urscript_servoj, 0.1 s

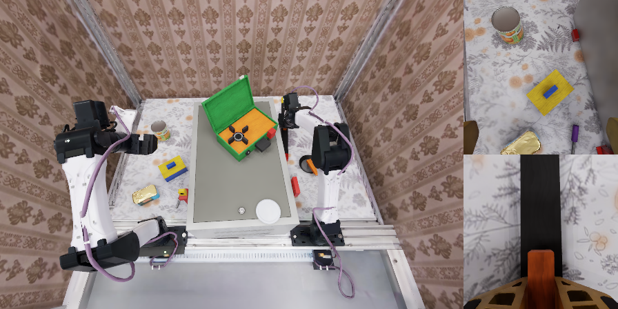R joints 7 129 97 -29 8 14, 541 -249 32, 50 -6 -87, -13 -99 0, 16. L joints 11 67 89 -78 13 17, 258 330 304, 57 -8 -82, -13 -99 1, 92. Camera -108 3 845, 50 3 -87, 0 -100 -3
servoj([0.1197, 2.2487, 1.6975, -0.5048, 0.1354, 0.2380]) # right
rq_move(211) # right
servoj([0.1846, 1.1740, 1.5588, -1.3642, 0.2229, 0.3007]) # left
rq_move(4) # left

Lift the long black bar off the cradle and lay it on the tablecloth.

servoj([0.1204, 2.2491, 1.7071, -0.5128, 0.1315, 0.2310]) # right
rq_move(145) # right
rq_move(1) # left
